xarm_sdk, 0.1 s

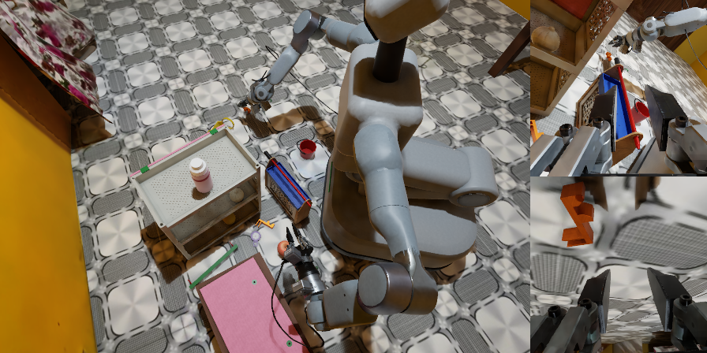R 560 -457 100, 54 -35 -76, 54 84 0, 32. L 186 326 361, 44 -89 -16, -64 -43 63, 23. Camera 208 707 1366, 9 -49 -87, -98 -18 0
right.set_servo_cartesian([560.4, -457.3, 100.1, 179.9, 40.2, 147.0])
right.set_gripper_position(271)
left.set_servo_cartesian([186.0, 326.2, 361.2, 104.4, -49.2, 15.2])
left.set_gripper_position(196)

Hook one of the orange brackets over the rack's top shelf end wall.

right.set_servo_cartesian([533.6, -488.2, 67.2, 179.9, 40.3, 134.5])
right.set_gripper_position(268)
left.set_servo_cartesian([186.0, 326.1, 361.3, 104.5, -49.2, 15.1])
left.set_gripper_position(205)
